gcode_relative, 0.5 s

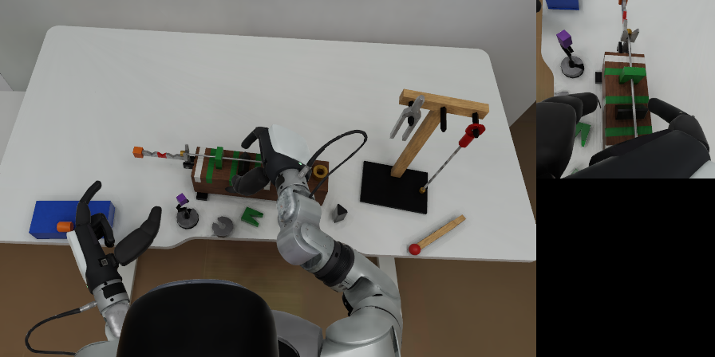R 381 -25 152, 30 58 -76, 95 -20 22, 52, tips -9 75 196, -13 146 199, -17 98 120, -37 101 116, -58 102 120. L 309 198 136, 92 -39 0, 39 91 15, 102, tips -6 42 204, -4 162 209, 5 92 125, 26 97 121, 46 101 126. Camera -22 -13 868, 45 -7 -89, -5 -100 5

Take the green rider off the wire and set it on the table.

T1 G91 G1 X9.5 Y19.4 Z0.3 A-3.2 B3.2 C1.1 S49.6
